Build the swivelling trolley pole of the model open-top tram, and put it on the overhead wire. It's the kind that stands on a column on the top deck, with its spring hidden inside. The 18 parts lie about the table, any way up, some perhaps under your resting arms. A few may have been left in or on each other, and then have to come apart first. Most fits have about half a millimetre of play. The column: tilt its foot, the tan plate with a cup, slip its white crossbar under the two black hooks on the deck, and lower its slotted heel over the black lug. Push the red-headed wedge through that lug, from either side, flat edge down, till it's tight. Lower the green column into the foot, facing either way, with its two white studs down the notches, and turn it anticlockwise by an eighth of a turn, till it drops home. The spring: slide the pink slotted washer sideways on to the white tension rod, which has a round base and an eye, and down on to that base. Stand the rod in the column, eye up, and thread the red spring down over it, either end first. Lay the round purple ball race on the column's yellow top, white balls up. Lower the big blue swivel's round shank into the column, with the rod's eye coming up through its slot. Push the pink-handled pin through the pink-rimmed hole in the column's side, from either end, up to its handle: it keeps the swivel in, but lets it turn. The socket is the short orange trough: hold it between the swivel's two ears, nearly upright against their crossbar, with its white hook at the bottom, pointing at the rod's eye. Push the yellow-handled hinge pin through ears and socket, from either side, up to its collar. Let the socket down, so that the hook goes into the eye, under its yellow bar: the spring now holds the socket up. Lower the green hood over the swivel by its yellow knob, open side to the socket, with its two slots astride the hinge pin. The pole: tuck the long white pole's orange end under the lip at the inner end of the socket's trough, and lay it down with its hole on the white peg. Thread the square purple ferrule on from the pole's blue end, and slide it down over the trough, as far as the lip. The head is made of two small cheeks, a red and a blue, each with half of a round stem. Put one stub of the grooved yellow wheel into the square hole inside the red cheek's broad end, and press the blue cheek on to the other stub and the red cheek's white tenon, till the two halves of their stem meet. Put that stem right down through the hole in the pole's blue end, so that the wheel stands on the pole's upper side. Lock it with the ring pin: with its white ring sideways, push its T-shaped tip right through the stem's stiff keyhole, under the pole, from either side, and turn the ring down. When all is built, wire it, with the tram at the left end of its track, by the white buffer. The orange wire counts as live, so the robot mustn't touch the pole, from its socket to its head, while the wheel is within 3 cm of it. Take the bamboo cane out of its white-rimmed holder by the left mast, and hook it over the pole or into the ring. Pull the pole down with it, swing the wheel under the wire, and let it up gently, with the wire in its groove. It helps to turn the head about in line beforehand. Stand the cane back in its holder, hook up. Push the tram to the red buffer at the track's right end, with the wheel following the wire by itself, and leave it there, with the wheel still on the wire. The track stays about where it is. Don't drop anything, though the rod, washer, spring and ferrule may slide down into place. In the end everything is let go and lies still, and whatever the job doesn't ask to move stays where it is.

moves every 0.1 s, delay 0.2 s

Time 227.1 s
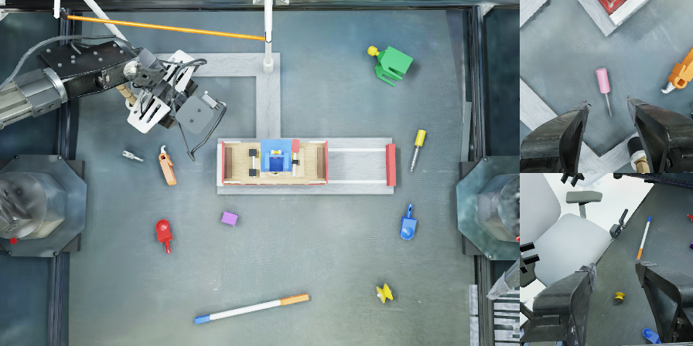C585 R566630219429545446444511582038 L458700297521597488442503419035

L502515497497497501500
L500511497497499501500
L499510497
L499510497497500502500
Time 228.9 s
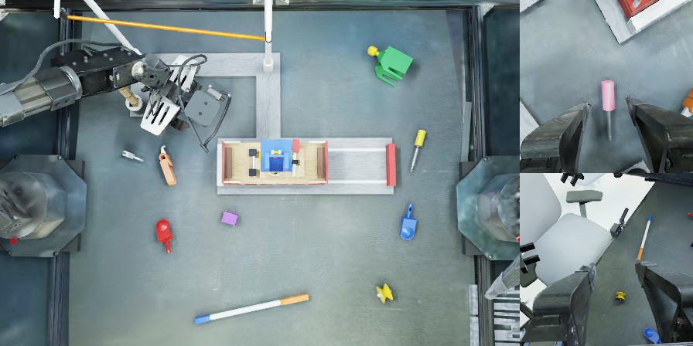C585 R565630219430545445444512582038 L460710297528595484455499411035

L501508498
L501508498
L501508498
L501508497
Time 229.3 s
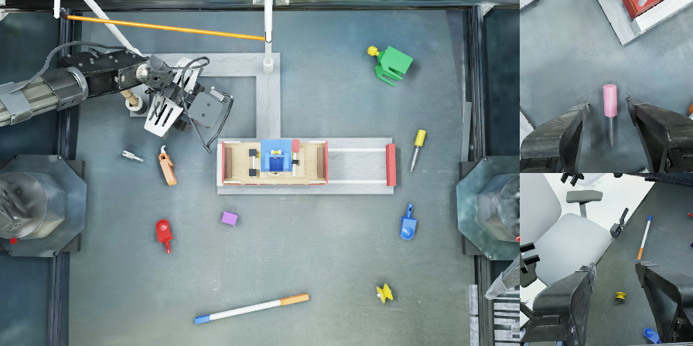C585 R565630219430545445444512582038 L461713297528595484455499411035

L501505498
L500502498
L499501498
hold
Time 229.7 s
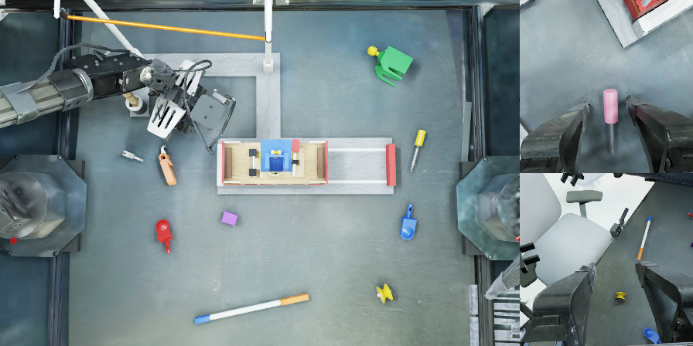C585 R565630219430545445444512582038 L462715297528595484455499411035

hold
L499501499500500500465
L499500500500500500465
L499500500500500500479
L499500499500500500488
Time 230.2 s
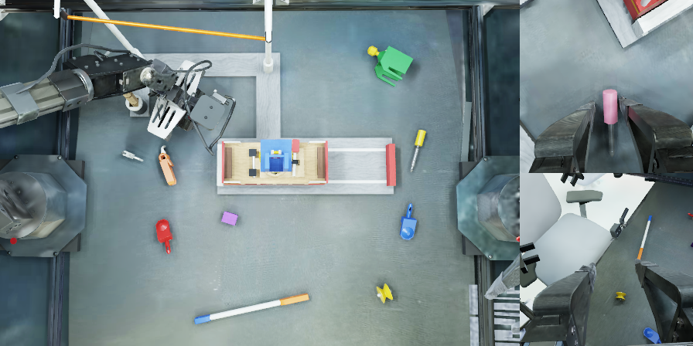C585 R565630219430545445444512582038 L462715297528595484455499411017

L500500499500500500488
L500500500500500500488
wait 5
R492506509499507498500 L500493499
R484511518498513496500 L499486500
R475521530497521493500 L500477501
R469528539496526491500 L502470503
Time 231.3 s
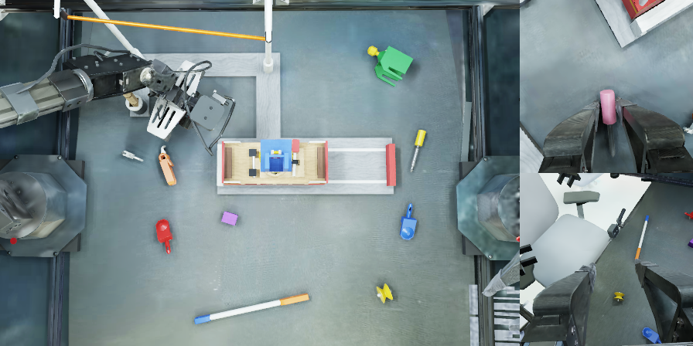C585 R564630221428545448448513584038 L461715296527595484454498411013

R467532545495529491500 L518473507503497506490
R467533548495530491500 L533481510504494514490
R470534550495529493500 L549487511507494516490
R471533551496529494500 L556490513511494514490
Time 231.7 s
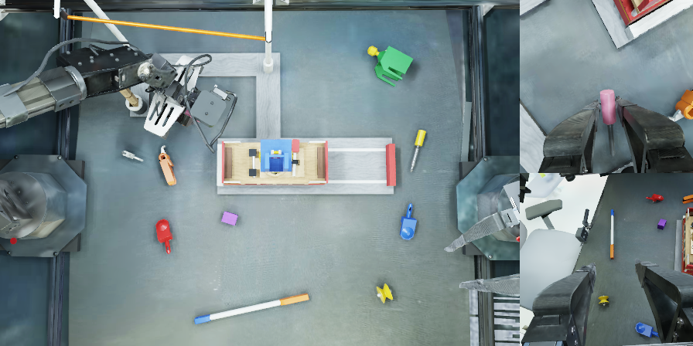C585 R554638234419550469477522595038 L463708296522596484458495410013

R474533553496529496500 L562487516516497510490
R476532552497527497500 L564485517519499507490
R481529547498523499500 L564482520520501504490
R485526543498520499500 L563480523520501501490
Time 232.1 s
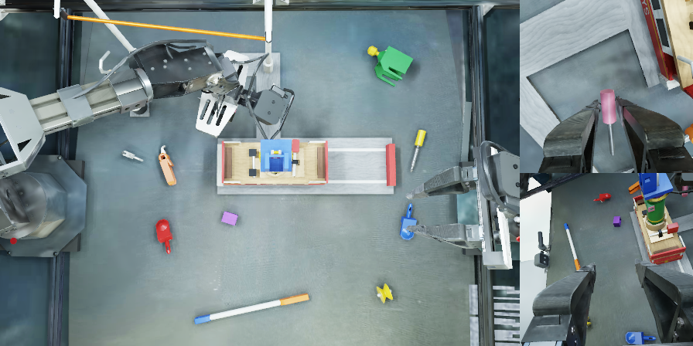C585 R544649252416555495513529595038 L481705300505600498464499407013

R492516525499512500500 L559478523518492497490
R498508512500505500500 L557476521516483493490
R501503502 L554474508519478491490
R502503501 L553471495523477490490
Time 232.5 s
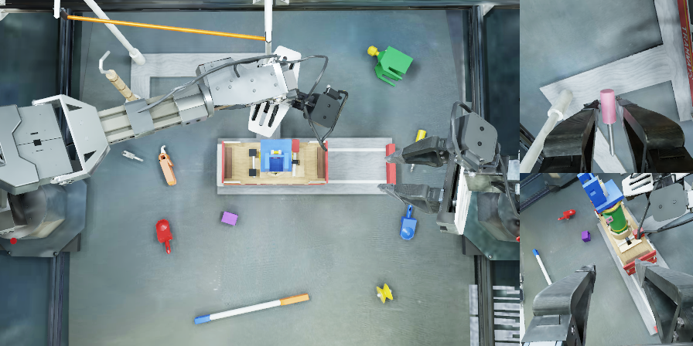C585 R539656264417555511533531589038 L501702305501598518469517407012

R502502501 L541472477531491497490
R502502501 L530474466536504505490
L520476464539510508490
L516476466540511506490
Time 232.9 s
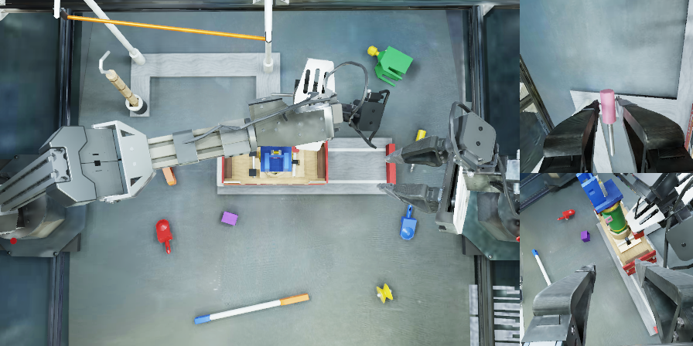C585 R539656264417555511533531589038 L514698304499591541489540409012

L519470462539507494490
L521466457537504483490
L525461451531505475490
L527458446525509473490
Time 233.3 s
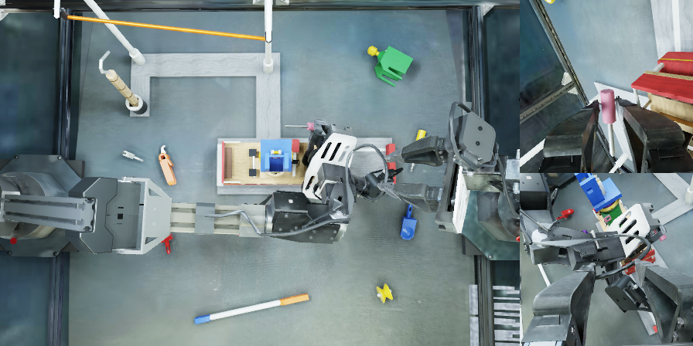C585 R539657264418556511533531589038 L521693287501560580476578442012

L516465462516508480490
L505474481510506488490
L497479498505502493490
L493475506502500493490
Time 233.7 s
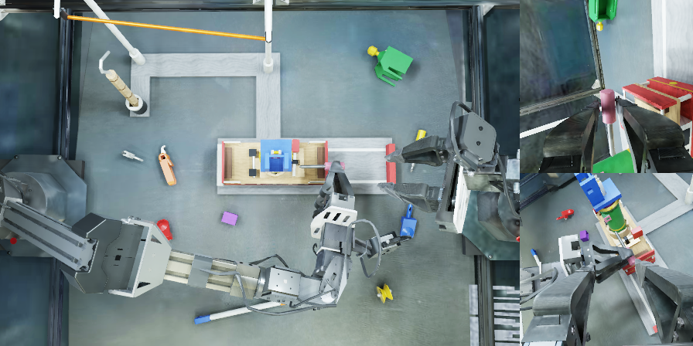C585 R539657264418555511533531589038 L528686269520536591491593465012

L496474505501499493490
L500475505501499493490
L502476504501500493490
L502477505501500494490
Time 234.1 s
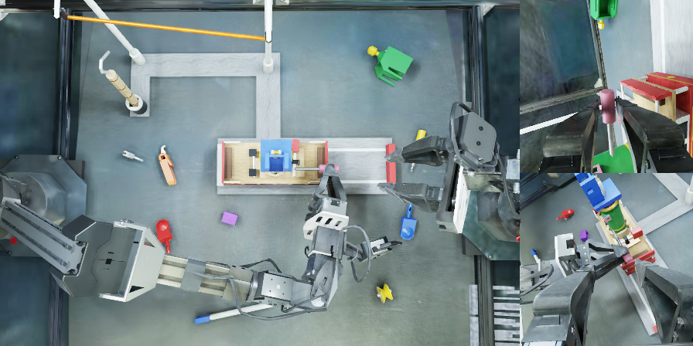C585 R539657264418555511533531589038 L525686269521534592491594467012

L503477504500499494490
L503476505501499493490
L503480503500500494490
L502486502500500496490
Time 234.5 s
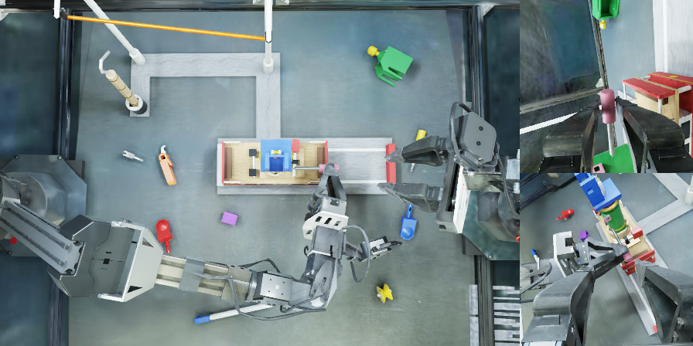C585 R539657264418555511533531589038 L525685269522533592492594468012

L501494502
L500499502
hold
hold
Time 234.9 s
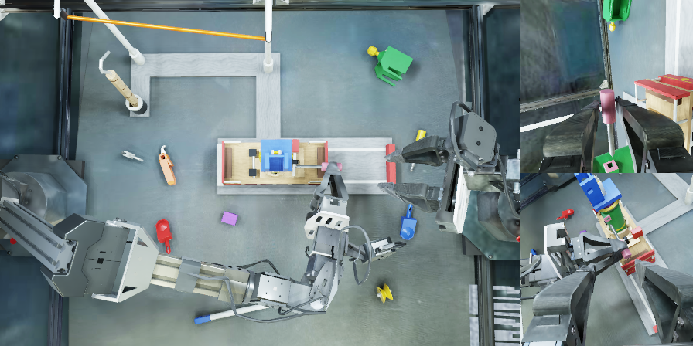C585 R539657264418555511533531589038 L526681270523532592495595468012

hold
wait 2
L501498501500498500490
L502496502501496500490
L499500502501496501490
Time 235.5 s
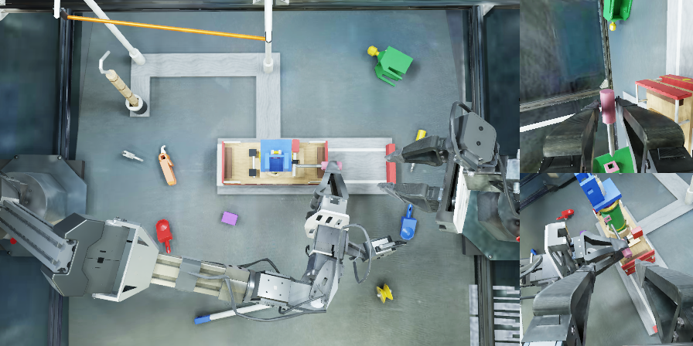C585 R539657264418555511533531589038 L526680270523532592496595468012

L495508502501498502490
L494511500
L493511500500500503490
L494506499
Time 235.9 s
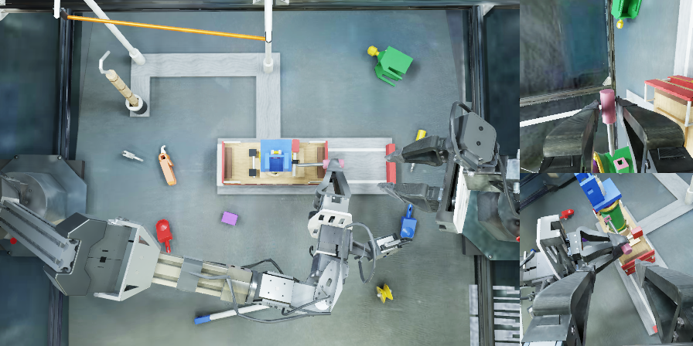C585 R539657264418555511533531589038 L526677271521531593500595468012

L496503499
L498503499
L498504498
L498503499
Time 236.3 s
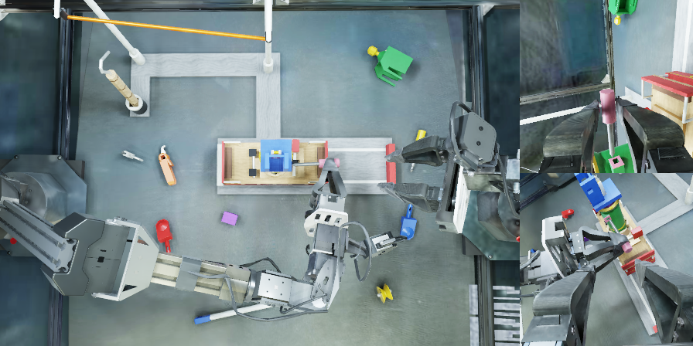C585 R539657264418555511533531589038 L524679271520531593499595469012

L499503498
hold
hold
hold
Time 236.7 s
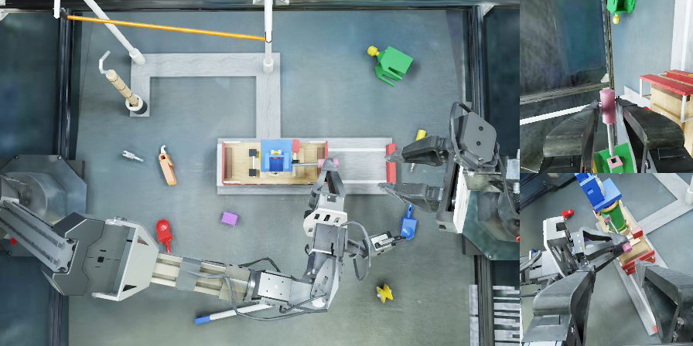C585 R539657264418555511533531589038 L524679271519531593498595468012

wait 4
L498500500
L496500498
L494501499501500500490
L494500498
L494499498502501501490
L495499497
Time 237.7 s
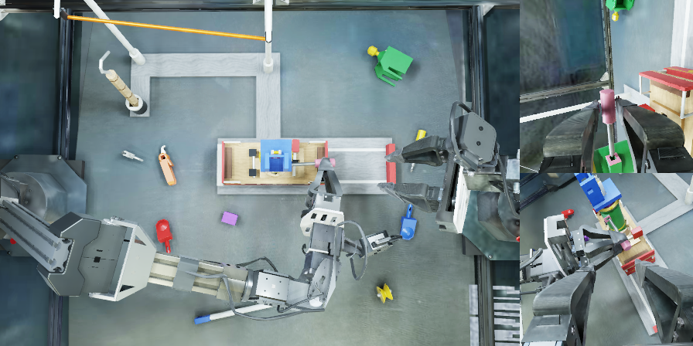C585 R539657264418555511533531589038 L522680271519531593498595468012

L497499498
L499499499
hold
hold
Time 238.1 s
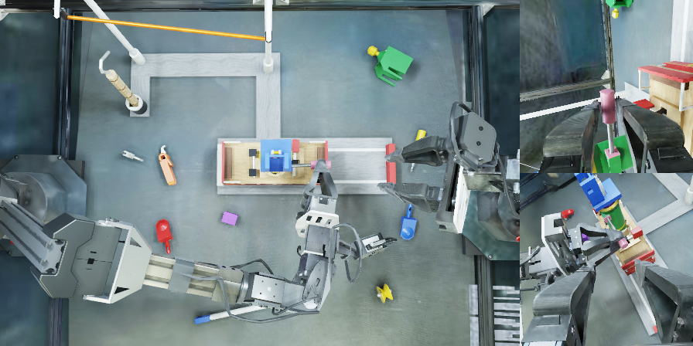C585 R539657264418555511533531589038 L521680271519531593496595470012

hold
hold
L497499500
L495500500
L494499499
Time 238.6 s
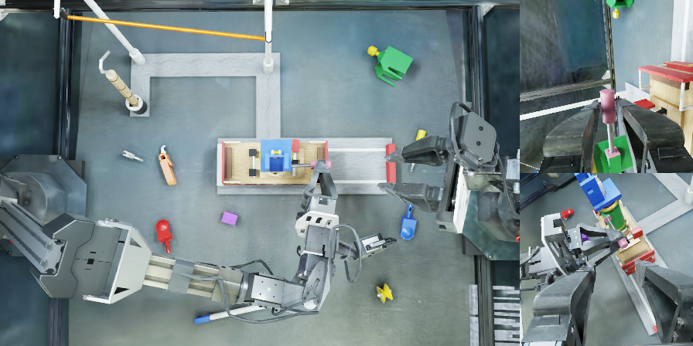C585 R539657264418555511533531589038 L521680270520530593496595470012

L494500499
L494500499
L494499499
L496499499
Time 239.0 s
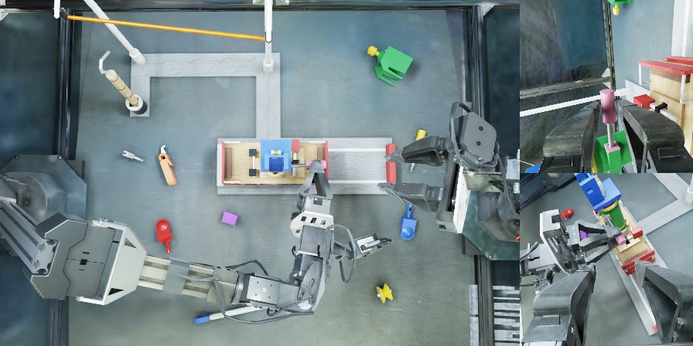C585 R539657264418555511533531589038 L519680270520530593497595470012

hold
hold
hold
hold
